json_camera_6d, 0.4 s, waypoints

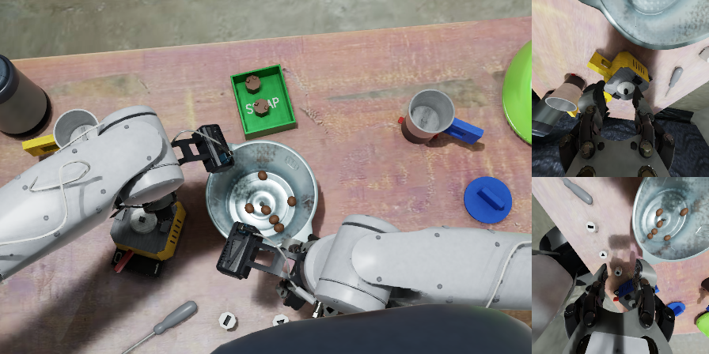R 33 139 921, -30 17 94, 35 -89 27, 45. L -165 31 976, -7 22 97, 41 90 -17, 43. Camera 1082, 0 -22 -98
{"right": {"position": [0.033, 0.139, 0.921], "rotation": [-0.886, -0.415, -0.208, 0.355, -0.894, 0.273], "gripper": 0.045}, "left": {"position": [-0.165, 0.031, 0.976], "rotation": [0.909, -0.386, 0.157, 0.410, 0.895, -0.174], "gripper": 0.043}}

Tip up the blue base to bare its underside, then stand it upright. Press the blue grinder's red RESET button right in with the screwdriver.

{"right": {"position": [0.076, 0.128, 0.924], "rotation": [-0.817, -0.557, -0.150, 0.517, -0.823, 0.238], "gripper": 0.046}, "left": {"position": [-0.166, 0.029, 0.974], "rotation": [0.995, 0.077, 0.064, -0.061, 0.973, -0.223], "gripper": 0.044}}
